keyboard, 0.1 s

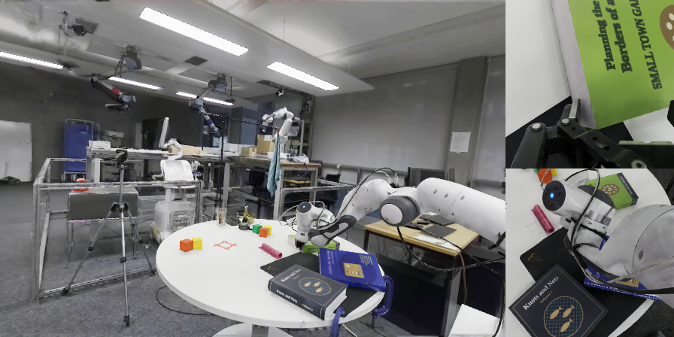R 357 513 1342, 26 77 58, 91 -40 13, 87. Camera 549, 1 7 100, 100 -8 0

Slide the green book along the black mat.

> d7 r1 x1
